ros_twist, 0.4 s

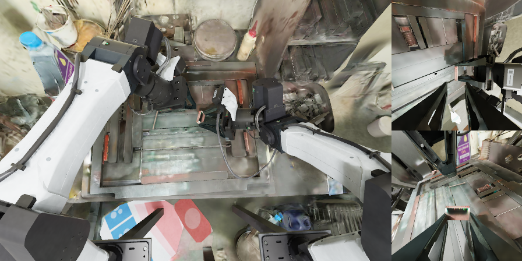R 367 -12 79, 15 90 -41, 93 -27 -24, 39. L 386 39 140, -2 -57 -82, -8 -82 57, 33. Camera 194 29 605, 26 -2 -97, -4 -100 1

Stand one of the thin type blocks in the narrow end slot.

right_twist: {linear: {x: 0.001, y: 0.000, z: -0.001}, angular: {x: -0.01, y: 0.01, z: -0.01}}
right_gripper: {position: 0.000}
left_twist: {linear: {x: -0.001, y: -0.001, z: 0.001}, angular: {x: -0.01, y: 0.00, z: -0.01}}
left_gripper: {position: 0.034}
